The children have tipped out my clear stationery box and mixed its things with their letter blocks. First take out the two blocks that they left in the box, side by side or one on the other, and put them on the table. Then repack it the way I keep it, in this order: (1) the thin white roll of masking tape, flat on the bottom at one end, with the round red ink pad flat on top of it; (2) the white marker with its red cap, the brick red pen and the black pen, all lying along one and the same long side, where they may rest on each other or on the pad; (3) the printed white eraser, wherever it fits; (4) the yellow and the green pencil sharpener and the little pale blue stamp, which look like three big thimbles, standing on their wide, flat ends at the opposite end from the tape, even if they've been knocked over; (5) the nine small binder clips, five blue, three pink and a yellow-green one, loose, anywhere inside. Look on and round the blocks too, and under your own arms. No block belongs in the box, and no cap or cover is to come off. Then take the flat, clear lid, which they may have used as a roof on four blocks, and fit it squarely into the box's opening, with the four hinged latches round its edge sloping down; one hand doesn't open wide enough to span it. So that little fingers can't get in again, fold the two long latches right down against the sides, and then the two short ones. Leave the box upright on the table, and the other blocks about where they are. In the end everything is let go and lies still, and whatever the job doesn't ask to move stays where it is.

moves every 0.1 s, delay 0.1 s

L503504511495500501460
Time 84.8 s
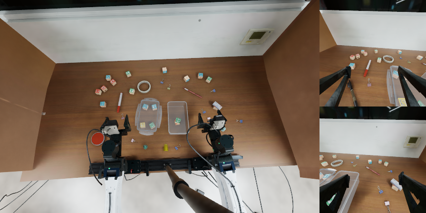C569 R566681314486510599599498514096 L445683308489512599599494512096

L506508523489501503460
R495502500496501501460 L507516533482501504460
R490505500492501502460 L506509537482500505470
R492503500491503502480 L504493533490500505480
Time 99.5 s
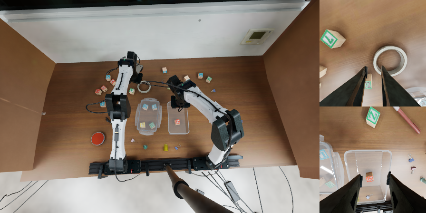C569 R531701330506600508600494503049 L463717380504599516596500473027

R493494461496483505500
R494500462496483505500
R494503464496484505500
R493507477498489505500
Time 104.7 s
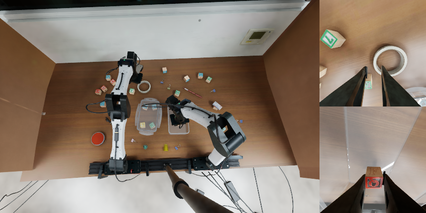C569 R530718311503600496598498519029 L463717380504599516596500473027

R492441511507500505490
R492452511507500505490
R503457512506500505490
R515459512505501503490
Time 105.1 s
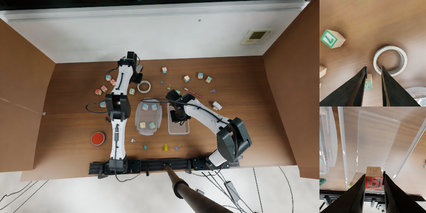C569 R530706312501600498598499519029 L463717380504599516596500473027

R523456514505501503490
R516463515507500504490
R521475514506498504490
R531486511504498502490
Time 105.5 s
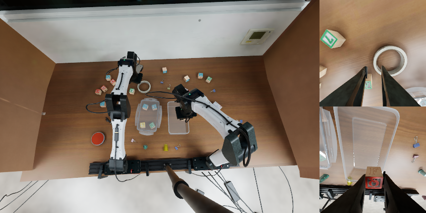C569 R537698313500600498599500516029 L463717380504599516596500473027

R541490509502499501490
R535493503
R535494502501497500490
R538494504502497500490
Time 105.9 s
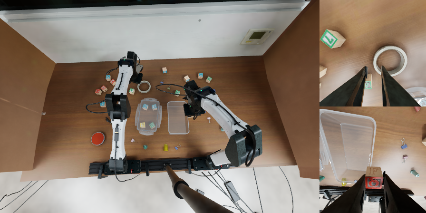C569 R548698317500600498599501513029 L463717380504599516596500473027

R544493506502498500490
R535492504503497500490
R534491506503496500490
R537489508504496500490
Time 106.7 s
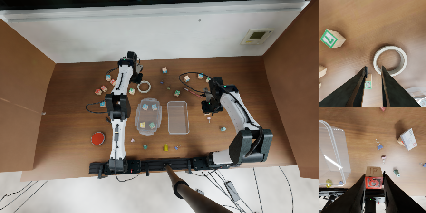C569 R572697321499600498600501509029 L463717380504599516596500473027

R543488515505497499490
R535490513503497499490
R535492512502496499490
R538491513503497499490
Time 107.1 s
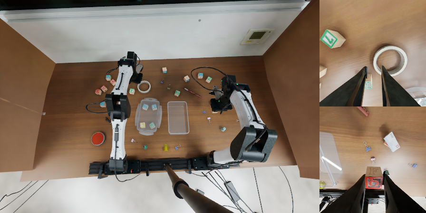C569 R584696324499600500600501508029 L463717380504599516596500473027

R544491513503498499490
R535491510502497499490
R535492510502497499490
R538492511502497499490
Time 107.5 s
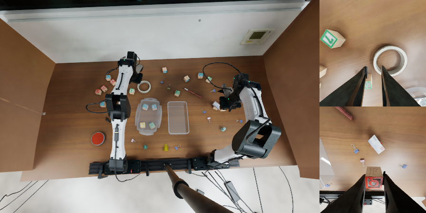C569 R595696327499600500600501506029 L463717380504599516596500473027

R545492512502498498490
R535492510502497498490
R533498510502497498490
R536503510502498498490
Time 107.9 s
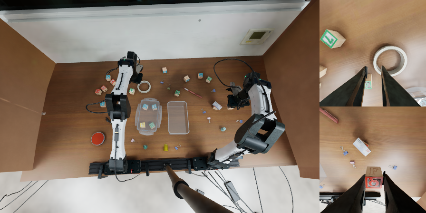C569 R606697329499600501600500505029 L463717380504599516596500473027

R542508511502499498490
R533504509503498498490
R519513506502497499490
R509522504502497499490
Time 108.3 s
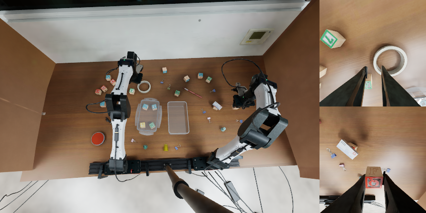C569 R616701331500600501600500504029 L463717380504599516596500473027

R504534499
R499533491496498502490
R499530492496498502490 L501509499
R501525496 L502516499
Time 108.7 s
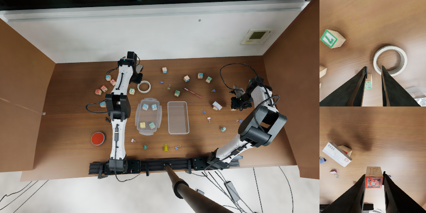C569 R617711332500600502600500505029 L463717381504599517596500473027

R502523497 L502521496
R501521495 L502517494
R501517496 L503513495
R501513496 L503509496
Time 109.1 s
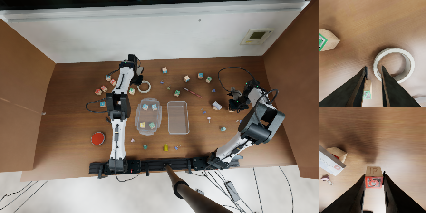C569 R618719332500600501600500506029 L463724381504599516596500473027

R501511496 L503507496
R501510496 L503506497
R501510496 L503507496
R501510496 L503505497
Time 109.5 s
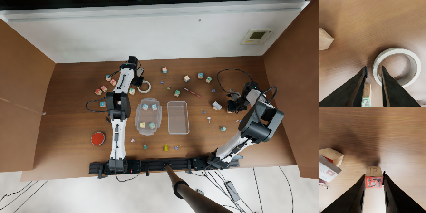C569 R617722332500600502600500506029 L463726380504599516596500473027

R501508496 L503503497
R501506496 L502502496
R502503497 L502500497
R502502497 L502500497
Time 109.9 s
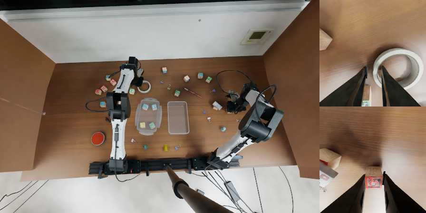C569 R617724332500600501600500506029 L463727380504599516596500473027

R502502497 L502500497
R502502497 L502500497
R502502497 L502499498
R501501498 L502499498
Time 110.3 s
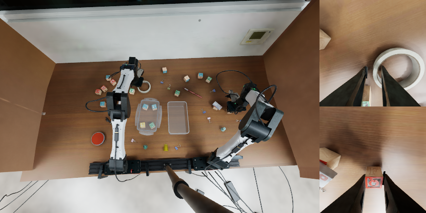C569 R618724332500600501600500506029 L463728380504599516596500473027

L502499498
L502499498
L502499498
L501499499
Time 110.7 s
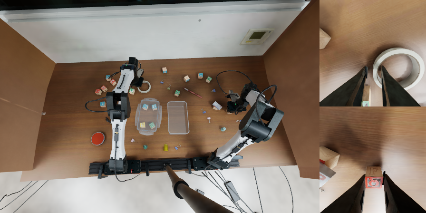C569 R618724332500600501600500507029 L463728380504599516596500474027

hold
hold
R500500500500500500514 L501499500500500500474
R500500500500500500513 L501499500500500500474
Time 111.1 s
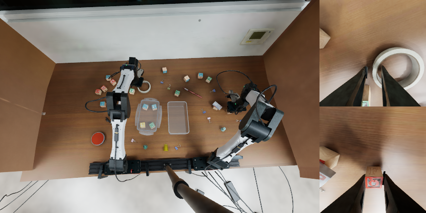C569 R618724331500600501600500507032 L463728380505599516596500473012

R500500500500500500509 L499484500502500500489
L498469501505500500489
L498467501505500500489
L498454505508500499490
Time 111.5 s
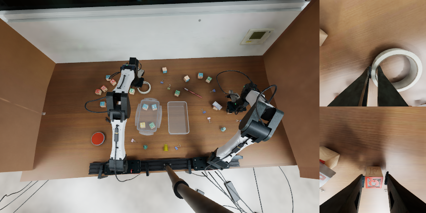C569 R618724331500600501600500507041 L464726378505599516596500473012

L498447506509500499490
L498444504510499499490
L498454505509499499490
L501455504509501500490
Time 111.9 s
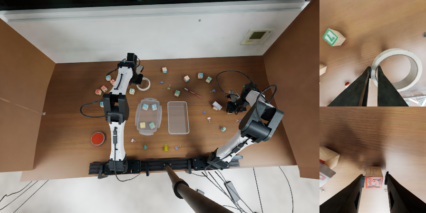C569 R618724331500600501600500507041 L464713379505597522596501473012

L504455502508502500490
L506450501509503500490
L505452504510503500490
R500498499 L512459495508507501490
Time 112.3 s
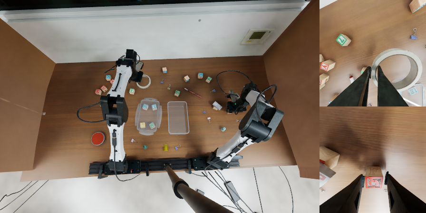C569 R618724331500600501600500507041 L466702378506596527596502472012

R500495499 L519470484504512502490
R500493499 L525479473501516504490
R500489499501500499500 L529487470499518504490
R500484501503500498500 L529489471499519505490
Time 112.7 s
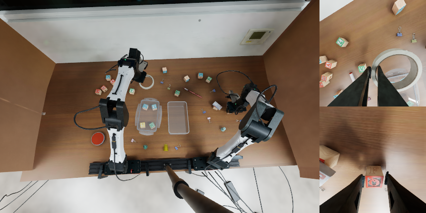C569 R618724331499600500600501507041 L472697372508596527592503462012

R501481502504500498500 L525490475500518504490
R501473502505500497500 L525490475501518504490
R502466503507500496500 L526489474501518503490
R502463504507500496500 L526489476501518502490
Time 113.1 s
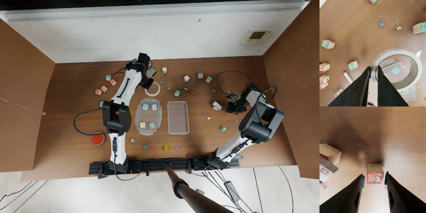C569 R617722330500600501600500507041 L482697361509597521583505445012

R500462505506497496500 L527489476501519502490
R498462507506494496500 L527490474501519502490
R498460512507492496500 L526491475501518502490
R496463510506489496494 L527490474501518501490
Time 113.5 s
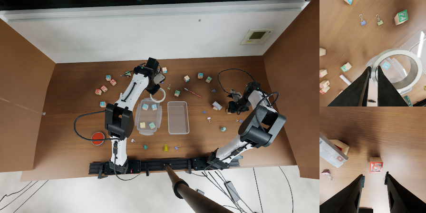C569 R616715329500600502600500509041 L494697351510598517570505429012

R491468507505485496494 L527491474500518501490
R487473504503483497500 L526491475500518501490
R486475503503482497500 L528491474500518500490
R487477503503481497500 L529492473500519499490
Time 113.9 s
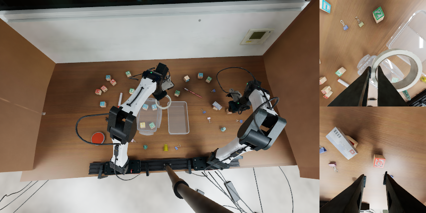C569 R613710328500600501597500523036 L503696342510599513556505417012

R487478502503482497500 L528491473500518499490
R486480500502481497500 L529491473500519498490
R485482499502481498500 L531491472499519497490
R485483498502481498500 L530492472499518497490
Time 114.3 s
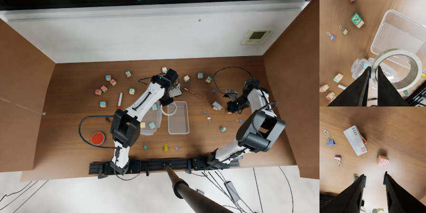C569 R609707328500600501592500539036 L512696332510599509539504408012

R485484498502481498500 L532490473499519496490
R484484498502481498500 L534489473500519495490
R485484497501481498500 L534487476500518494490
R485484497501482498500 L529501481500515495490
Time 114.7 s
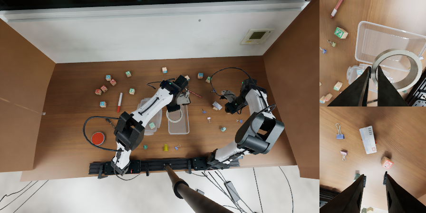C569 R605706327499600500584501554036 L522696323512599505521502402012

R486484498502482498500 L522514485499512495490
R486485498502483498500 L517527486499511496490
R489486498502486498500 L510526487497508498490
R488486497502486499500 L507528492497506498490
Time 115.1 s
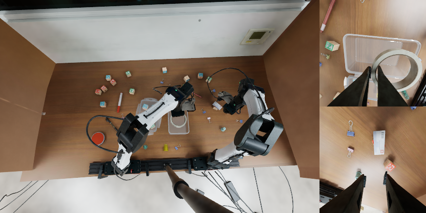C569 R602704326499600500576501565036 L527702318515599504512502401012

R487486497502485499500 L507534499498504498490
R486486497502484499500 L504541499498503499490
R488487498502486498500 L502537498497502500490
R489487498502488499500 L502536496496502501490
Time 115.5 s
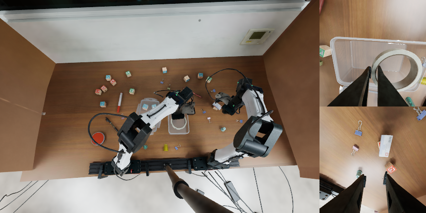C569 R599703325499600499565502576036 L528712318516599505509503401012

R490487498502489499500 L504532498497502500490
R491487498502490499500 L506530498497502499490
R491488499502491499500 L504527496497501500490
R492488499503492499500 L504524496497501500490
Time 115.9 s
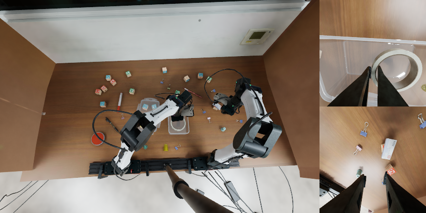C569 R597702325498600498560502580036 L529718318516599505509503400012

R493489499503493499500 L504520497497501500490
R493489499503494499500 L504519498497501500490
R493489499502494499500 L504519498497500500490
R493489499502495499500 L504519498497500500490
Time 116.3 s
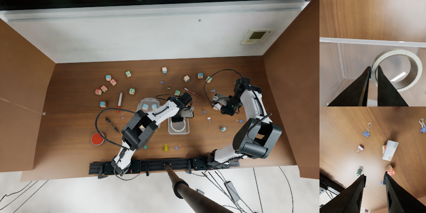C569 R596702324498600499555502584036 L530722317516599505508503400012

R493489499502495499500 L503519497497500500490
R494489500503496499500 L503517498497500500490
R495489500503496499500 L502514498497500500490
R495489500503497499500 L502512499497500500490
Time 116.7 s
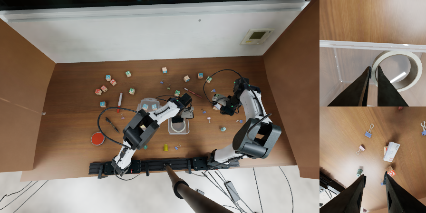C569 R595702324498600498553503585036 L530724317516599504508503400012

R495490499503498499500 L502510499
R495490499503498499500 L502510499
R497491500 L502510499
R498496500 L503507499
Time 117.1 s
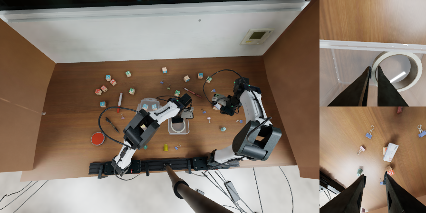C569 R595699324499600501551500586036 L530727317515599503508502400012

L503503500
L503501501
L502501501
L501501502
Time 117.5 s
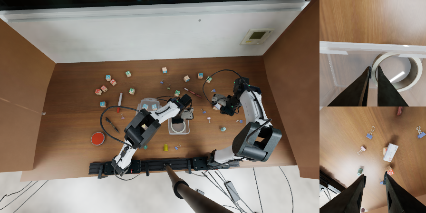C569 R594699324499600500551500586036 L530727316516599502508500400012

L501500502
L501500502
L501500502
L500500502
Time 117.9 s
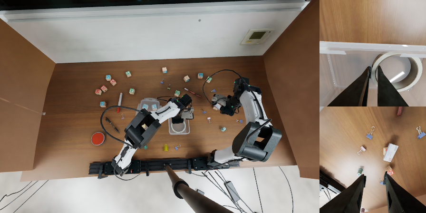C569 R594699324499600500551500586036 L531727316517599501508500400012

hold
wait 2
L499500501500500500514
L499500501500500500508
L499500501500500500505
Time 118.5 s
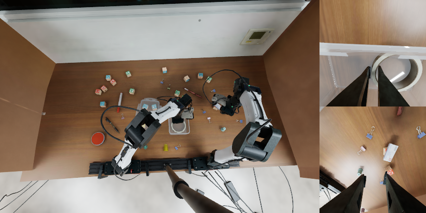C569 R594699324499600500551500586036 L531727316517599501508500400018

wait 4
L499497499
L498493498
L498487498501500500500
L499480498502500499500
L499469500503500497500
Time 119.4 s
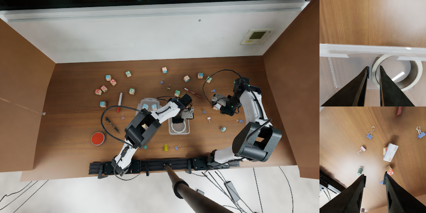C569 R594699324499600500551500586036 L531727316517599501508500400020

L500459501505500495500
L502447504508500492500
L503440504509500491500
L500434504507499493500
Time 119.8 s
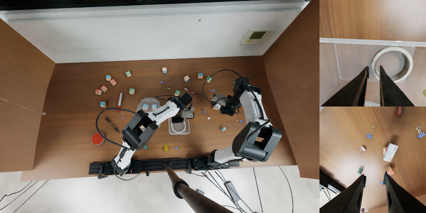C569 R594699324499600500551500586036 L530720316519598503508502400020

L498432505505498494500
L488443503504493495540
L476455500502488495540
L462467495498485497540
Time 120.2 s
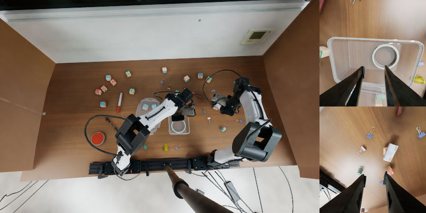C569 R594699324499600500551500586036 L528706315520598505510503401049

L454480490495482499538
L453488487494482500527
L459490486494483499508
L460489486495483498500
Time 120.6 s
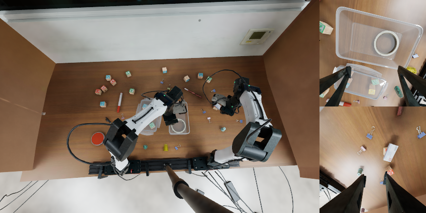C569 R594699324499600500551500586036 L515702314518598504527499404095

L459489485495482498500
L461489485495483498500
L461489485495483498500
L460491485495483498500
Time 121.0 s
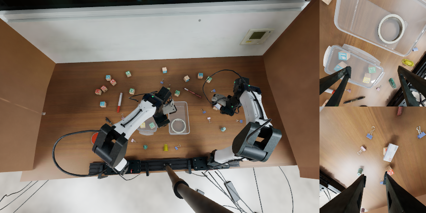C569 R594699324499600500551500586036 L502701311515599502544495410095

L462492485495484498500
L462492485495483498500
L461493484495483499500
L463493484496484499500
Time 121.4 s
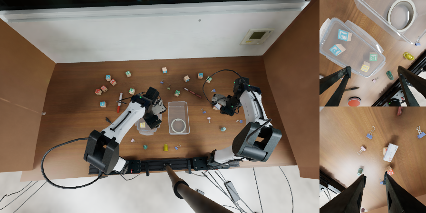C569 R594699324499600500551500586036 L489701307514599498559491420095

L463493484497484499500
L461494484496483500500
L463495484497484500500
L463496485497484500500
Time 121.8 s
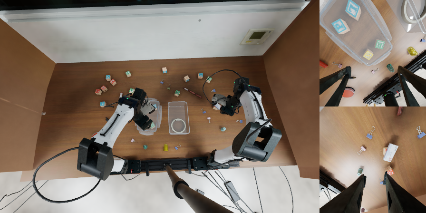C569 R594699324499600500551500586036 L476700304512599496573488433095

L461496484497484501500
L462496484497485501500
L461496484497485502500
L459497484497485503500
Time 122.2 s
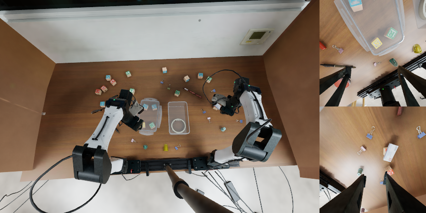C569 R594699324499600500551500586036 L462699301512599493586486451095

L461498485498487503500
L461498484498487504500
L460497483498487504500
L462497483498488504500
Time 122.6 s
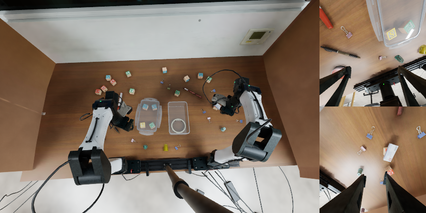C569 R594699324499600500551500586036 L449699298511599491594486469095

L461496485498489505500
L459494487499488505500
L460493490500488506500
L458493490500488506500
